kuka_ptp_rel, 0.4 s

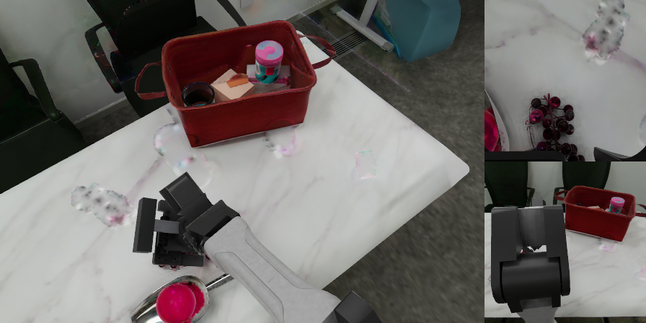R joints -14 96 66 -33 -20 -46, 369 -60 75, 50 24 -83, 57 -82 11, 71. Camera 170 19 771, 27 -39 -88, -82 -57 0

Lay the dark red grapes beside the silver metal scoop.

PTP_REL {A1 -0.12, A2 -9.79, A3 -2.96, A4 0.57, A5 -0.30, A6 0.03}
GRIP(71.7)
